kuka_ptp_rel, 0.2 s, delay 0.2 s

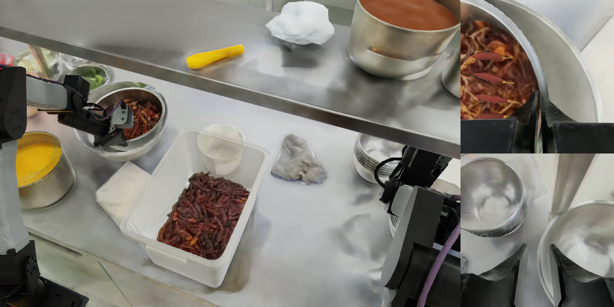R joints -4 121 71 21 15 10, 552 -380 186, 83 -32 -45, -38 -93 -5, 26. L joints 21 129 81 -27 44 86, 450 377 93, 42 -58 -70, -89 -40 -20, 3. Camera -61 -153 872, 58 23 -78, 37 -93 0

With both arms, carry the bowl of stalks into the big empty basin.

R: GRIP(26.1)
L: PTP_REL {A1 0.13, A2 0.11, A3 0.02, A4 -0.15, A5 0.32, A6 0.05}
L: GRIP(16.4)
